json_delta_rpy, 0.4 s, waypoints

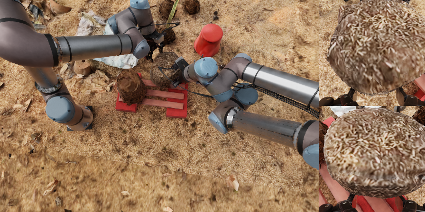R 137 -134 109, 27 26 -93, 62 -78 -4, 68. L 281 -36 110, -32 -19 -93, -63 77 5, 69. Camera -243 -12 978, 27 -2 -96, -9 -100 -1

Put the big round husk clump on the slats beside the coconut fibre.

{"right": {"position": {"x": -75.1, "y": 19.4, "z": 4.2}, "rotation": {"roll": 0.5, "pitch": -0.5, "yaw": -12.7}}, "left": {"position": {"x": -64.0, "y": -14.8, "z": 3.0}, "rotation": {"roll": -0.2, "pitch": 0.5, "yaw": -13.2}}}
